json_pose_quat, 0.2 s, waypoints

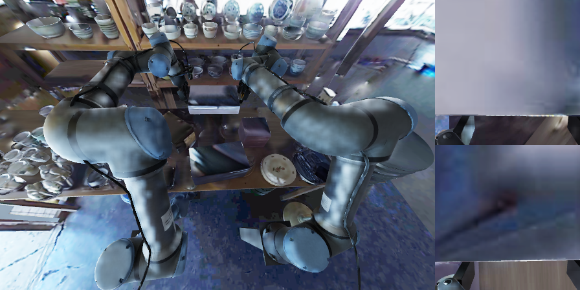R 748 -180 226, 1 26 -97, 100 -1 1, 88. L 750 131 224, 0 -26 -97, -100 1 0, 88. Camera 81 6 760, 52 -6 -85, -5 -100 3
{"right": {"position": [0.748, -0.180, 0.226], "rotation": [0.089, -0.705, -0.697, -0.094], "gripper": 0.088}, "left": {"position": [0.750, 0.131, 0.224], "rotation": [0.092, 0.699, -0.703, 0.093], "gripper": 0.088}}

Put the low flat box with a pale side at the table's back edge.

{"right": {"position": [0.781, -0.178, 0.188], "rotation": [0.093, -0.703, -0.699, -0.091]}, "left": {"position": [0.781, 0.129, 0.187], "rotation": [0.094, 0.702, -0.700, 0.094]}}
